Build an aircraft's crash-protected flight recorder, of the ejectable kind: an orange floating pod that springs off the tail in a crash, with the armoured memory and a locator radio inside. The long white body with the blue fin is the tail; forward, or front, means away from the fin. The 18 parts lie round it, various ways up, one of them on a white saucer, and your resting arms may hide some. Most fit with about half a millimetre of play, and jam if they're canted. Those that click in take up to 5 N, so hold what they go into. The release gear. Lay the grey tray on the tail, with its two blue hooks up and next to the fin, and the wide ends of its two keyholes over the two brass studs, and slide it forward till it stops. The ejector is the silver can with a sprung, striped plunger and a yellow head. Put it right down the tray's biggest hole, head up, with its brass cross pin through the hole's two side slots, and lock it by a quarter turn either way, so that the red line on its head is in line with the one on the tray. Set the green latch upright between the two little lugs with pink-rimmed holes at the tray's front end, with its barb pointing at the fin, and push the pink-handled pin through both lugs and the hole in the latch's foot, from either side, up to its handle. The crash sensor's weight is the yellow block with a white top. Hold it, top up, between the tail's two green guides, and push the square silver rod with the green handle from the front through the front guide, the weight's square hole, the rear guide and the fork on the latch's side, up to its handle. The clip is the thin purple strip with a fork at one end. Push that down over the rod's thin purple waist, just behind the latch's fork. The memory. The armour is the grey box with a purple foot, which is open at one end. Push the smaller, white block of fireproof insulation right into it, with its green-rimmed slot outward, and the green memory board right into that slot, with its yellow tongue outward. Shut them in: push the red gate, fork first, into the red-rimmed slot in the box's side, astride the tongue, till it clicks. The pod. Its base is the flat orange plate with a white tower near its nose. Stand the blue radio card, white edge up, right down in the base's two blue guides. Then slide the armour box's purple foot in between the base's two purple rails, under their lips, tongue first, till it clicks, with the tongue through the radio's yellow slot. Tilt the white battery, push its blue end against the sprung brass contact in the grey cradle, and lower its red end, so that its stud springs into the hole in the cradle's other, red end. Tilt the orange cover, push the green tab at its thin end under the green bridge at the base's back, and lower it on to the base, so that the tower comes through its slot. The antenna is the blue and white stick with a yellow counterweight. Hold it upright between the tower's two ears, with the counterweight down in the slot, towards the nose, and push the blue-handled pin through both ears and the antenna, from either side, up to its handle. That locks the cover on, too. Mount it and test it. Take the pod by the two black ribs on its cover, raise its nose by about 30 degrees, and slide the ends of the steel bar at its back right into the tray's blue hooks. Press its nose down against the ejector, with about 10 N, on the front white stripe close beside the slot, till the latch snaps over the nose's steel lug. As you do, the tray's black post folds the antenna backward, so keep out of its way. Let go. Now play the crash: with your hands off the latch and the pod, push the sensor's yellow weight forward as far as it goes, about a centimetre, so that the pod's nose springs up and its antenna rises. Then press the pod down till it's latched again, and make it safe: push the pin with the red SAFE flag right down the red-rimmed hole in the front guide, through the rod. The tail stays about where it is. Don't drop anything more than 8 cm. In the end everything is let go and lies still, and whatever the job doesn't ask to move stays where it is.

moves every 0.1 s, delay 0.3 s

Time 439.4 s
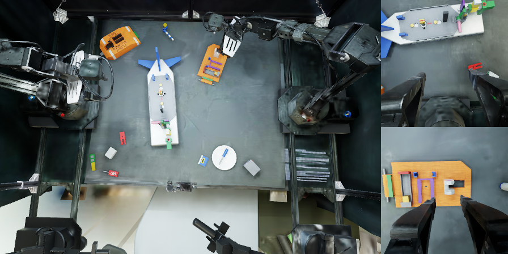C579 R530722371465593513534500594033 L431681312548588498497499400060

R498497503
R499498503
R499498503
R499498503
R499498503
R499498503
R498498502
